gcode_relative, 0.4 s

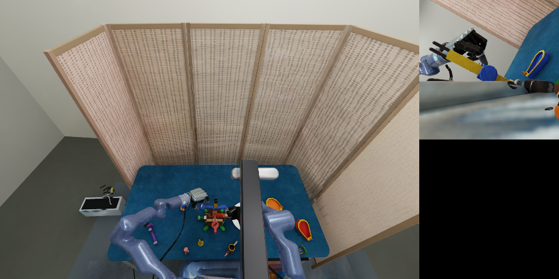R 418 8 192, 21 97 7, 47 -4 -88, 1, tips -28 95 121, -28 118 126, -28 83 92, -42 84 79, -72 97 93. L 422 150 219, -41 -21 -89, 65 -75 -12, 37, tips 18 79 125, 15 137 127, 15 85 84, 29 85 71, 58 99 87. Camera -56 73 1302, 70 4 -72, 5 -100 0

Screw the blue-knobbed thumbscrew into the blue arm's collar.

T1 G91 G1 X-0.1 Y-0.8 Z-1.8 A-0.1 B2.9 C-0.4 S0.0
T2 G91 G1 X0.0 Y0.0 Z0.0 A0.0 B0.0 C0.0 S0.0
